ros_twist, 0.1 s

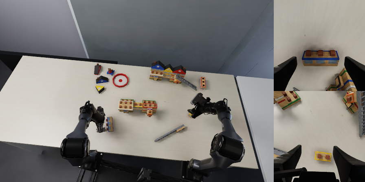R 355 -291 141, 41 38 -83, 77 -63 10, 68. L 214 266 64, 7 -25 -97, 97 26 0, 97. Camera -120 43 1056, 51 3 -86, 10 -99 3

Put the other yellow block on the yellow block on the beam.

right_twist: {linear: {x: 0.009, y: -0.078, z: -0.058}, angular: {x: 0.01, y: 0.13, z: -0.12}}
right_gripper: {position: 0.069}
left_twist: {linear: {x: 0.000, y: 0.000, z: 0.000}, angular: {x: 0.00, y: 0.00, z: 0.00}}
left_gripper: {position: 0.097}
